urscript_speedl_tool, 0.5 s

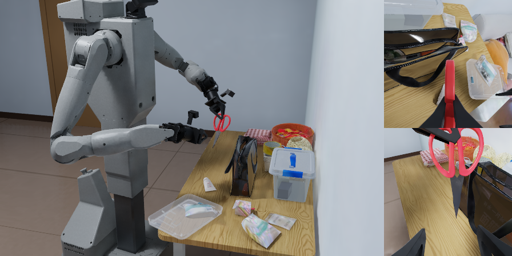R 40 651 1687, 61 34 72, 76 0 -65, 55. L 142 604 1796, 31 60 -73, -57 -49 -65, 6. Base. Head 0 57. Camera 907, 0 34 94, 100 0 0

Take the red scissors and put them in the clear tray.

speedl(in_tool([0.000, 0.000, 0.000, 0.00, 0.00, 0.00]), a=5) # right
rq_move(99) # right
speedl(in_tool([-0.058, 0.026, 0.008, -0.01, -0.04, -0.09]), a=5) # left
rq_move(255) # left
set_base([0.000, 0.000, 0.000])
set_head([0.00, 0.00])
